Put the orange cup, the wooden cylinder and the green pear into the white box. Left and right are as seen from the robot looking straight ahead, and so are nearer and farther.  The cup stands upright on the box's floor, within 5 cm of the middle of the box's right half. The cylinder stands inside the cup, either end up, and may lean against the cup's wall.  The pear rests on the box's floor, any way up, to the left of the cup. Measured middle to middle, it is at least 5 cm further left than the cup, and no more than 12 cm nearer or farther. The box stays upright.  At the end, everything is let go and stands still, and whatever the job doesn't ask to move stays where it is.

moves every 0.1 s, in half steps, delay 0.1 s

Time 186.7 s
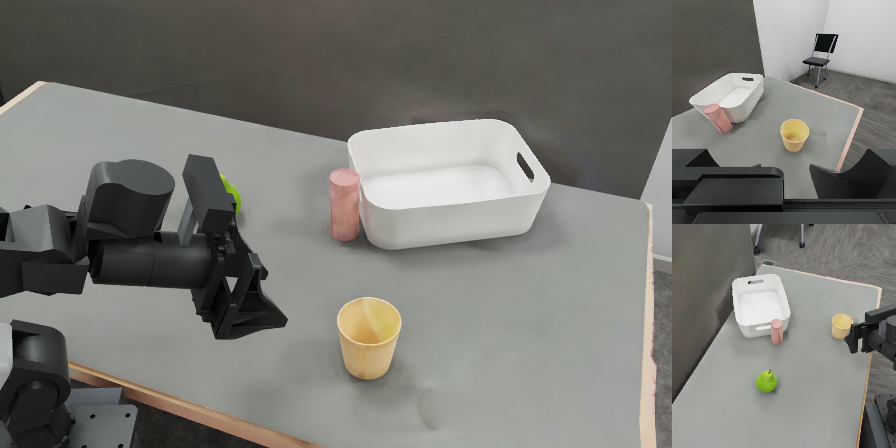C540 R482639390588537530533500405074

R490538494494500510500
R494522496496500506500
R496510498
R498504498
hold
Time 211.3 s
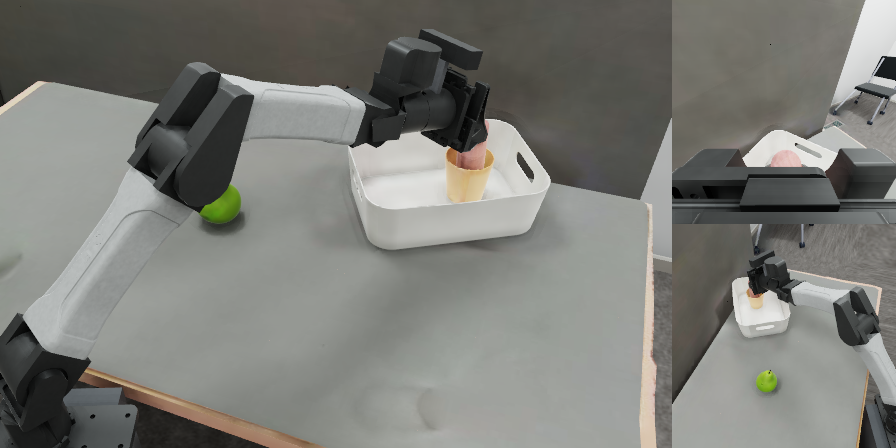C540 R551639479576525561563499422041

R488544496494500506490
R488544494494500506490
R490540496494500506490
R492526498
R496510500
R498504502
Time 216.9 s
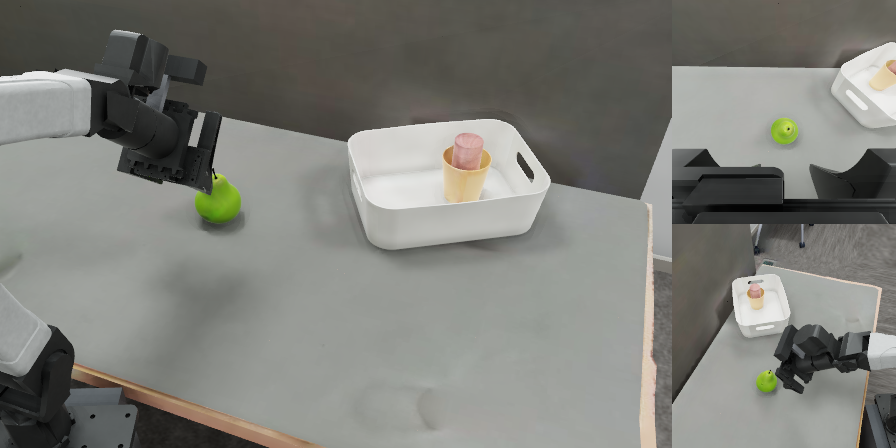C540 R446642448527569567593498465074

hold
R504518514
R511534528
R517562546
R517594552490500504500
R517600550490500504500
R515594546490500504500
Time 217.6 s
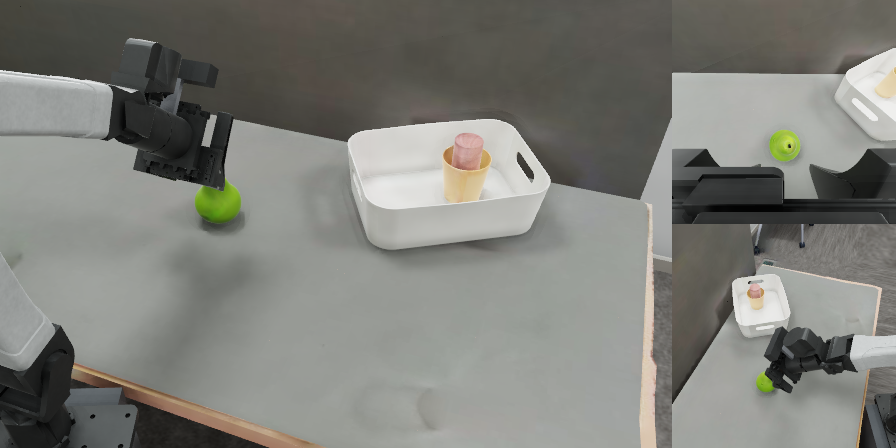C540 R449648457528566570593498464074

R513574540494500502500
R513562536
R511546528
R509538522
R504528512
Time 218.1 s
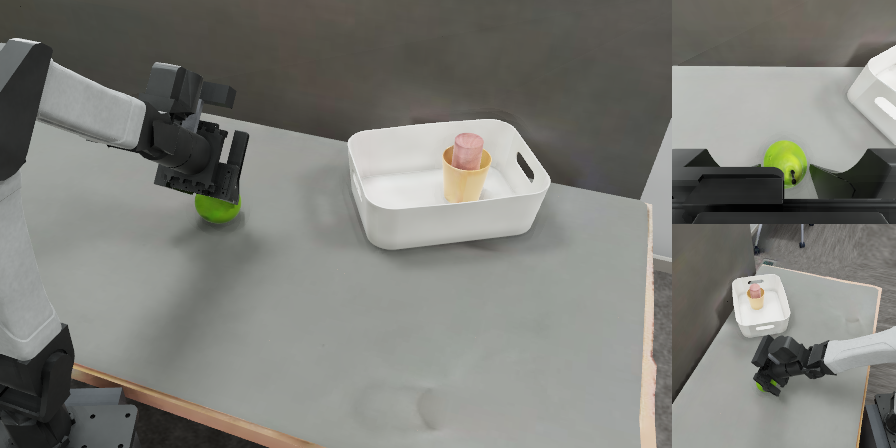C540 R452659465528567569593498464074

R502524506
R500520502
R500520502
R500520502
R500520502
R500518500
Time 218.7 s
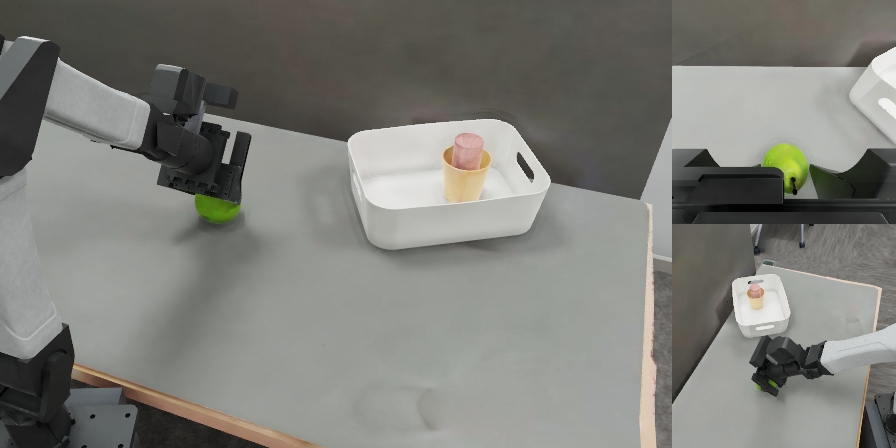C540 R452661466528567569593498464074

R500512500
R500504502
hold
hold
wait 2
R500500500500500500470
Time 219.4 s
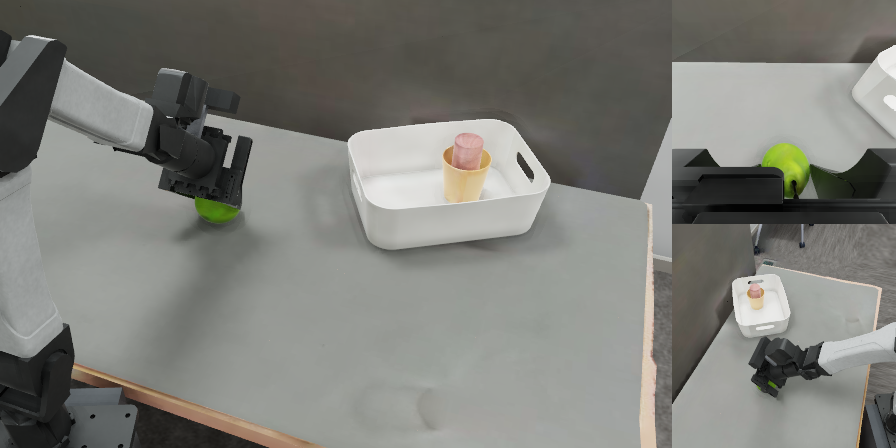C540 R452663466527568568593498464074

R500500500500500500470
R500500500500500500478
R500500500500500500480
R500500500500500500480
R500500500500500500481
R502480500
R504460500500502500490
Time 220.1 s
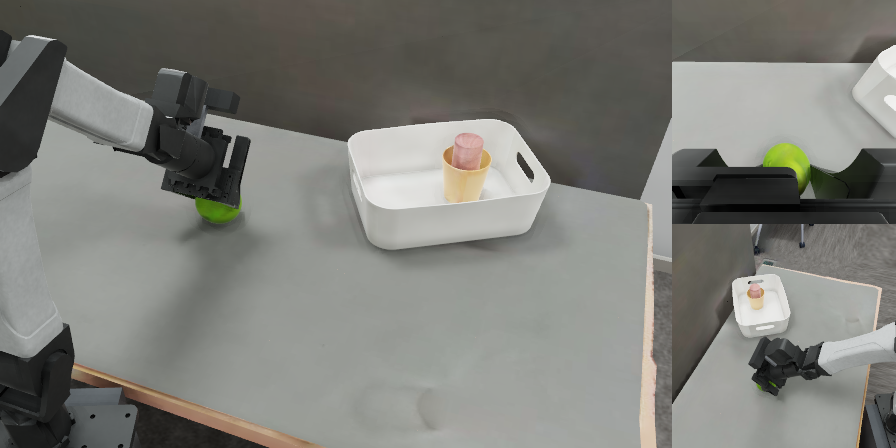C540 R452663466527569567593498464064

R528428501500514500490
R550398503504524498490
R590378505510542496490
R624372503514556494490
R652386496512566494490
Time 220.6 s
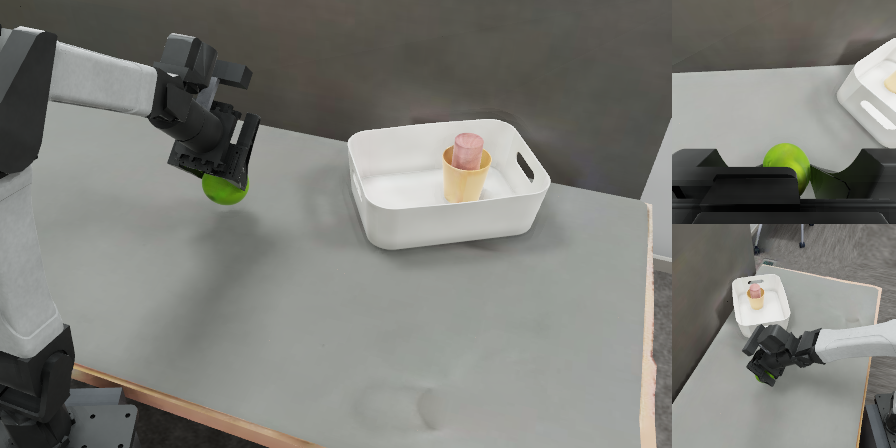C540 R459651467533572561589498454063

R658410492508568494490
R660448490504568498490
R658476484500566502490
R660492482498566502490
R662492481500564500490
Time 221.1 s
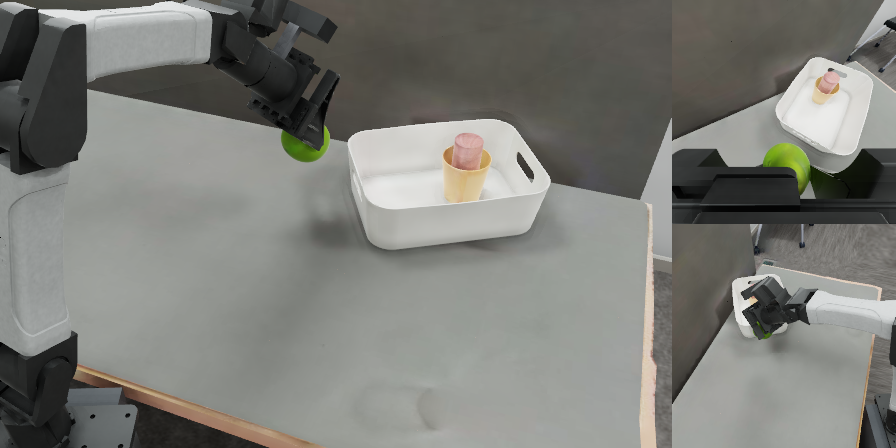C540 R491635468558569544562498422063

R650494484502558498490
R638498484504552498490
R608500485502542498490
R584502486502534500490
R556502486502524500490
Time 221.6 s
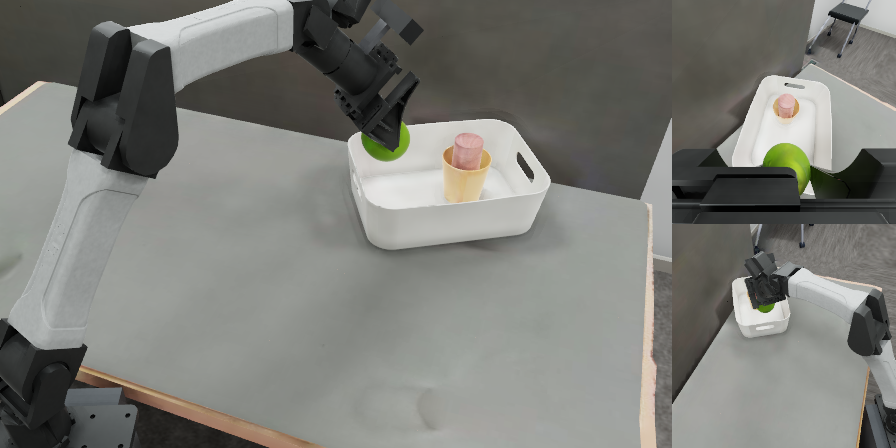C540 R519634466569569522533497406063

R540502489502516500490
R524504485500510500490
R516506486498508500490
R512508486498506502490
R510508486
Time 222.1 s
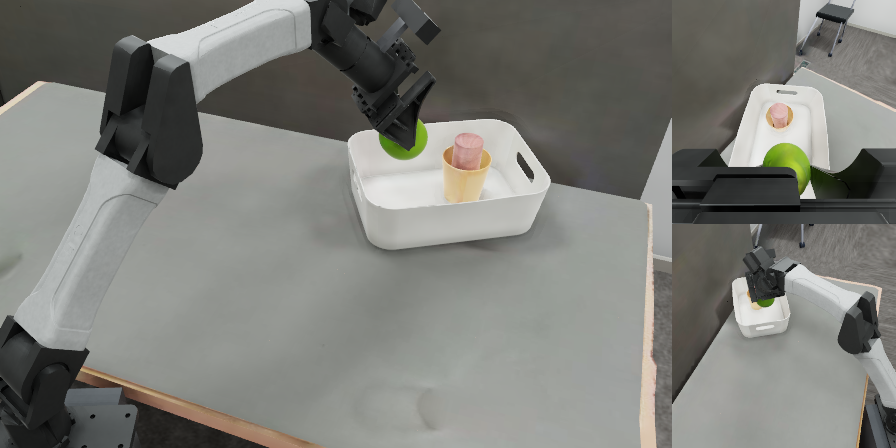C540 R525634467571568518526499403063

R510510486
R510510484
R508510486
R506506490
R502504496
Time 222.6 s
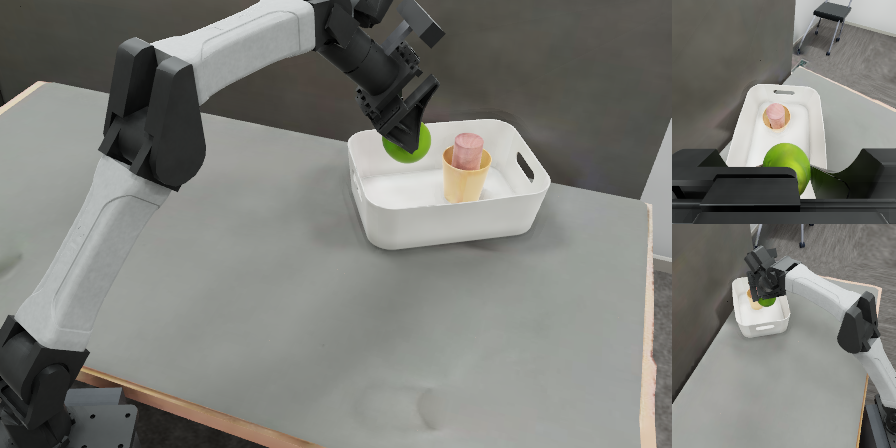C540 R526634465571568517524498403063

R498504500
hold
hold
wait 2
R504518506
R510540512
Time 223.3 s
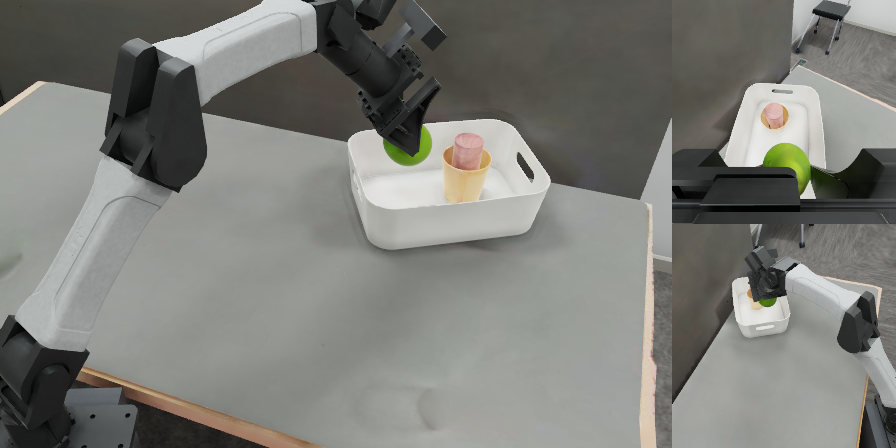C540 R526635465571568516524498403063

R519574519
R518610517496500504490
R512630512490500508490
R506630504488500510490
R502606498492500506490
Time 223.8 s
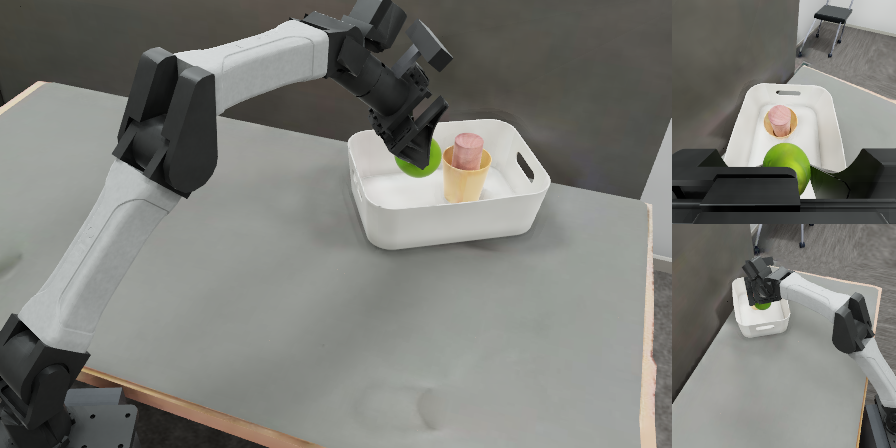C540 R531647470573566518524500403063

R498580494496500504490
R494558490496500504490
R494546490494500504490
R494536490
R494530490
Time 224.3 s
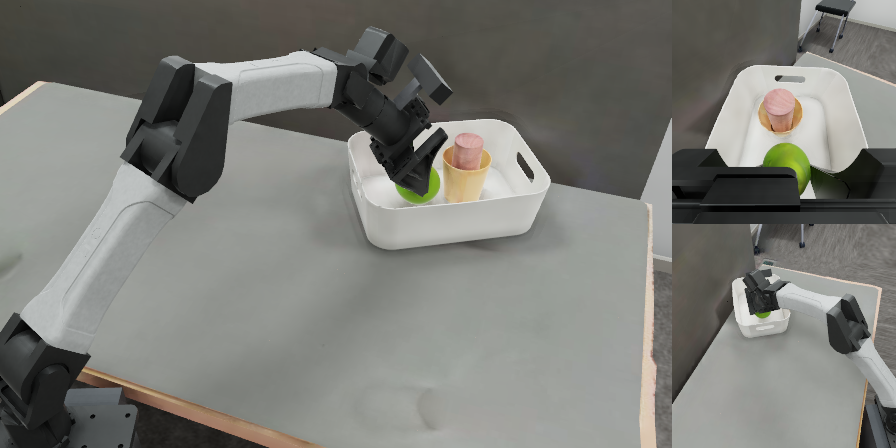C540 R532657471572567517524499403063

R494530488496500504490
R494530488494500504490
R492530488494500504490
R494526488494500504490
R494522490
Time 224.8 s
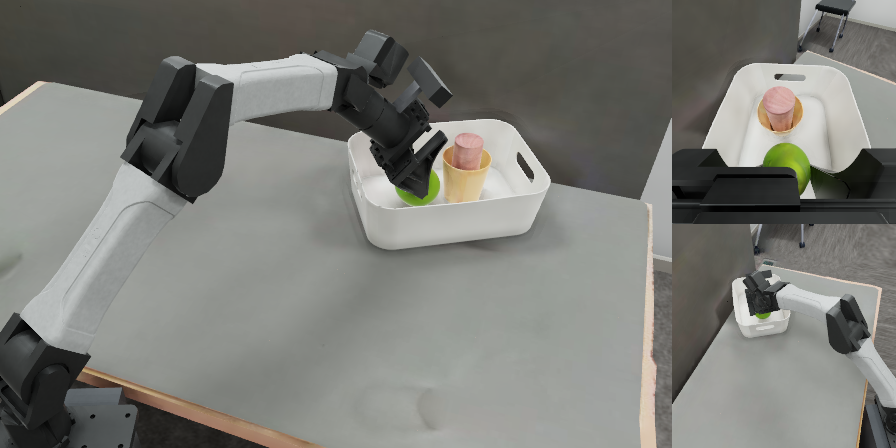C540 R531659471572567517524499403063

R498512494
R500504496
hold
R500500500500500500514
R500500500500500500510
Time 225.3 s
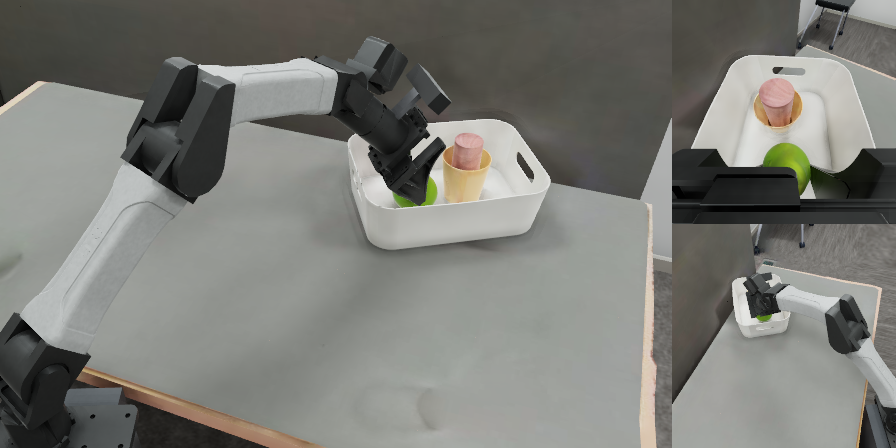C540 R531661470571568516524498403064

R500500500500500500509
hold
hold
hold
R490484496
R478468493
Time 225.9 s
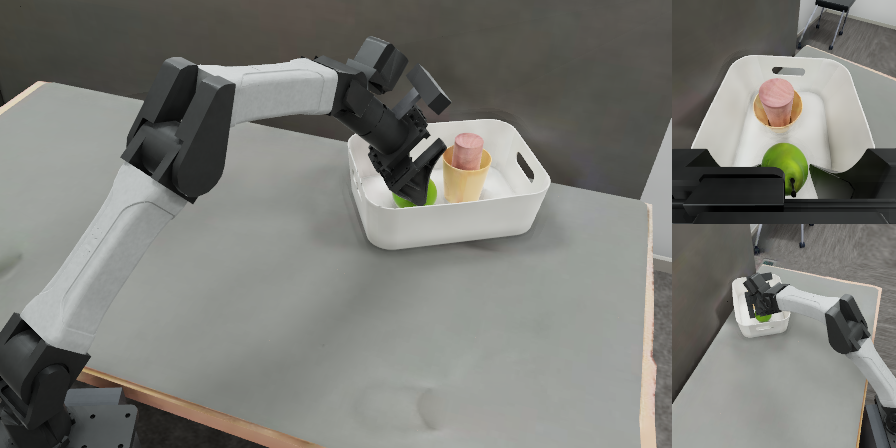C540 R531661470571568516524498403073

R464432491
R456384493504498496500
R452328499512500490500
R448292507518500485500
R440306512518498485500
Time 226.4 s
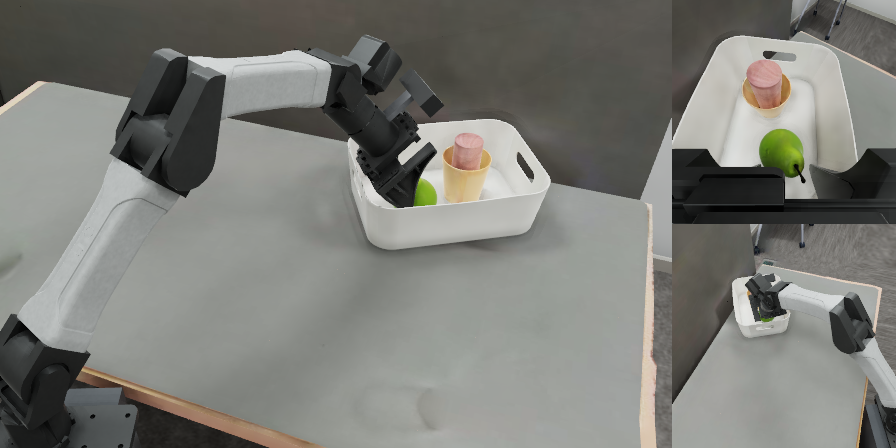C540 R524658463567574509523491403073

R440334514518498485500
R452370513518500487500
R458396507516500490500
R472420505514500492500
R478438503510500494500
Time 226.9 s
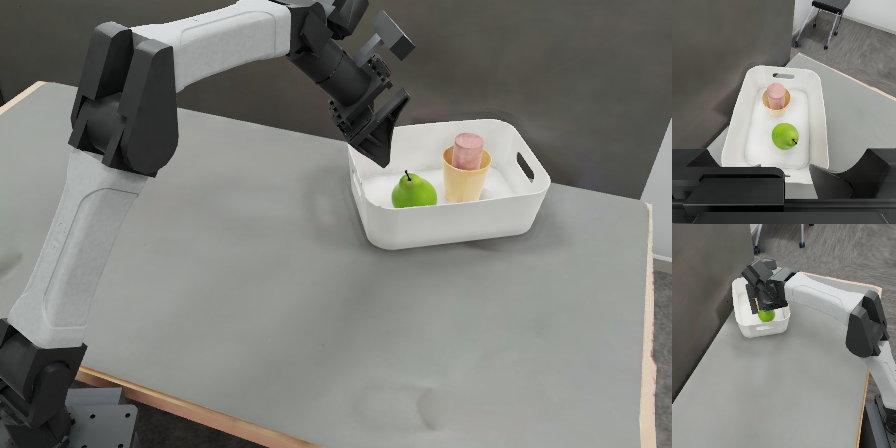C540 R515638464570570513523495403073

R482450503508500496500
R484452504508498496500
R484452506508498496500
R484452506508498496500
R486452508508498496500
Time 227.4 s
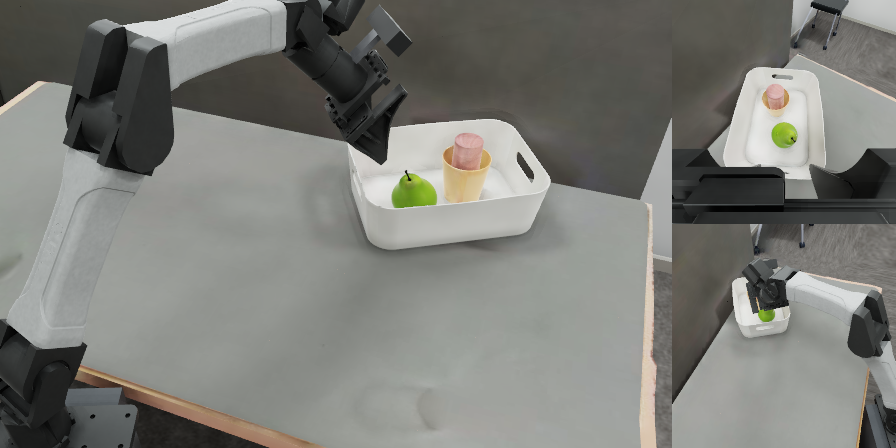C540 R514637463570571513523495403073

R492458508508498494500
R498470506506500496500
R504486504
R506496504
R504500502
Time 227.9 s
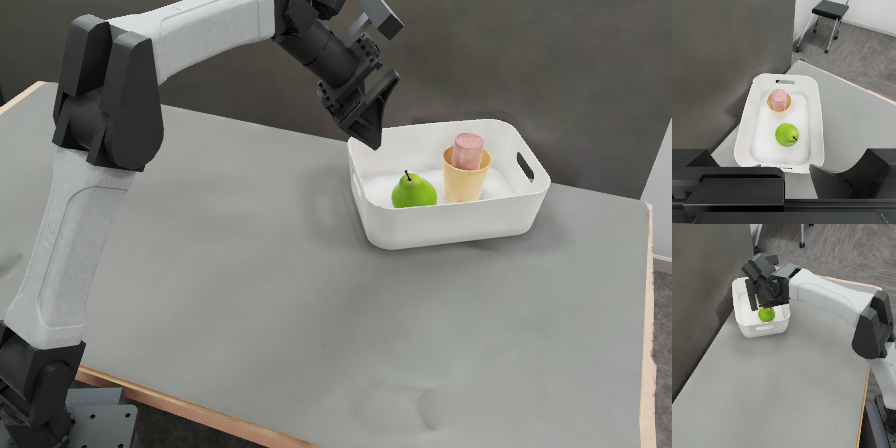C540 R512631464571569515524497403073

R504502502
R504506500
R504506500
R502508500
R502508500
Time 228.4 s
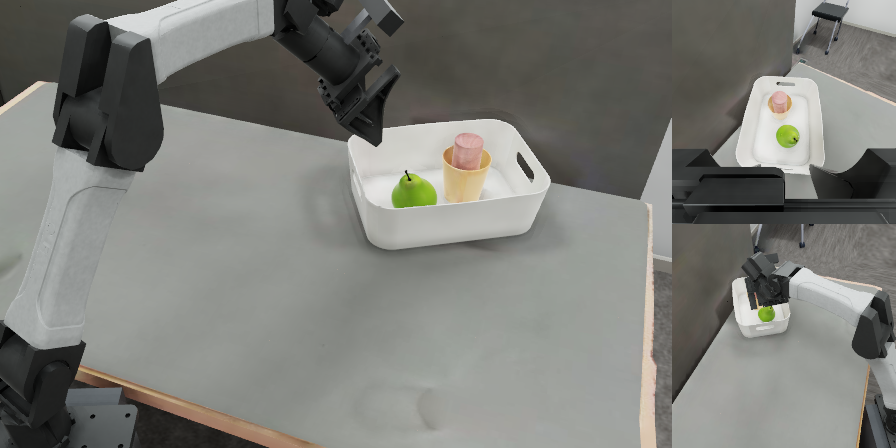C540 R513630464572568516524498403073

R502510500
R502510500
R502512500
R502512500
R500510500
R500510500
R500510500
R500510500
R500510500
R500506500
hold
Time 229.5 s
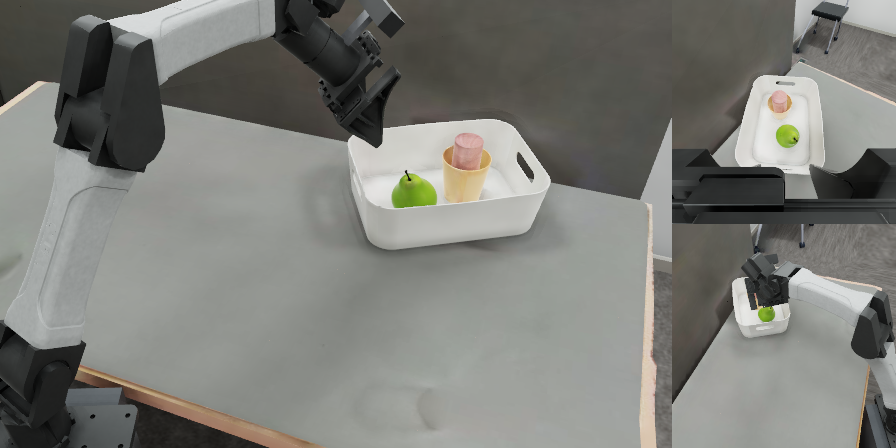C540 R513631464571568516523498403073

hold
hold
hold
hold
hold
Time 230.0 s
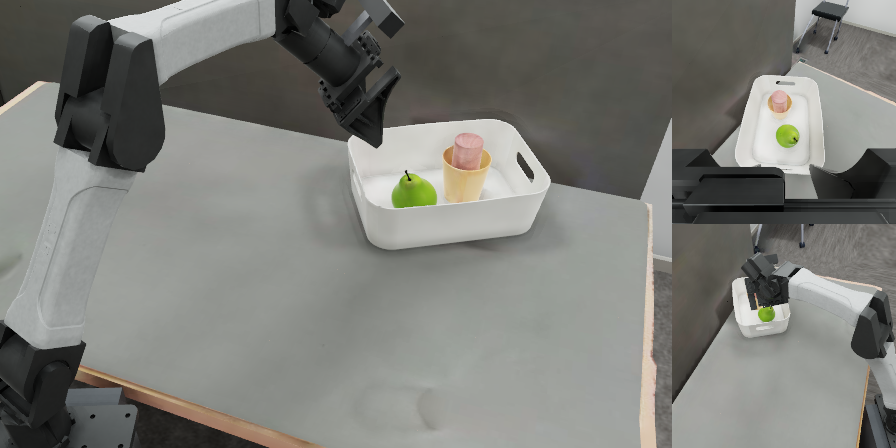C540 R513631464571568516523498403073

done
